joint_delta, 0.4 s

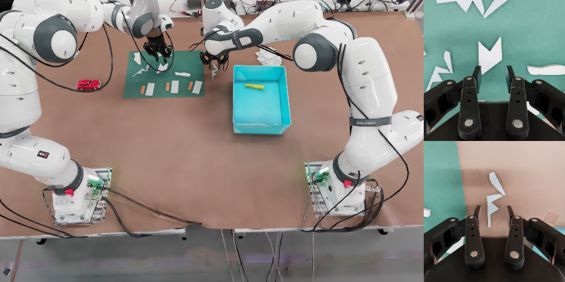R joints 28 55 17 -72 -18 124 50, 574 -44 44, 0 -1 -100, -1 -100 1, 41. L joints -16 39 -11 -96 10 134 -21, 610 218 73, 0 0 -100, -20 -98 -1, 36. Camera -305 -22 1028, 43 0 -90, -3 -100 -2

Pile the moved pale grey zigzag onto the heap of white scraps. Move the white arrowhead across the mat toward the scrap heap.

R504514494486496530520501 L502552509534498516515526
